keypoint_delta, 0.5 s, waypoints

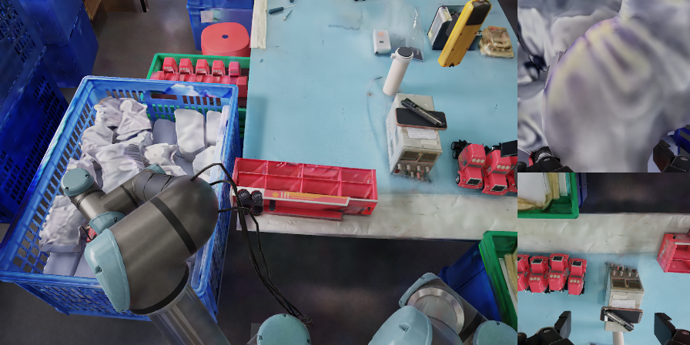R 586 684 514, 2 87 49, -100 0 4, 88. L -455 1116 521, 0 100 0, -10 0 -100, 88. Camera 1123, 0 83 56, 100 0 0

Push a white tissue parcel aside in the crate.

L514496499500500500500500500
